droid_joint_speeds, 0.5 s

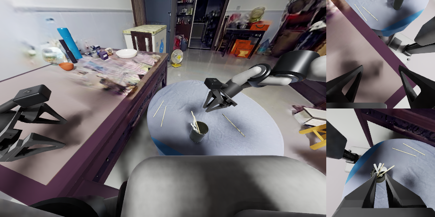R joints -84 83 -81 -125 36 9 -63, 357 -130 236, -9 55 -83, 99 16 0, 22. L joints -96 138 -87 -130 31 11 -78, 210 360 285, 27 -42 -86, -85 -53 0, 89. Torso joints 400. Base. Camera 63 62 531, 70 0 -71, 0 -100 0

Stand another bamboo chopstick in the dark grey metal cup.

[-0.07, -1.00, 0.09, 0.18, -0.85, 0.22, -0.31, 0.74, 0.00, 0.00, 0.00, 0.00, 0.00, 0.00, 0.00, 0.01, 0.000, 0.000, 0.000, 0.000]
